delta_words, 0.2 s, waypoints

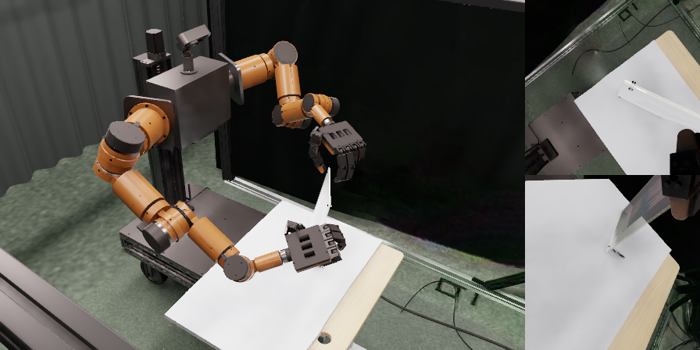R 219 1127 1239, 30 70 65, -91 1 41, 61, tips -96 -72 151, -111 -134 154, -87 -153 152, -37 -90 43, -19 -109 34. L 257 989 1458, -21 98 -4, 87 16 -47, 56, tips -96 73 150, -107 131 154, -83 148 151, -37 91 43, -18 109 35. Camera 1351, 0 56 83, 100 0 0

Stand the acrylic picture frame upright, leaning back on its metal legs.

R left 1 down 2 near 1 tipaway 0 close 1t499499500i500499500m500500500r500500500l500500500 L right 0 close 1t500501499i500500500m499501500r500500501l500500500
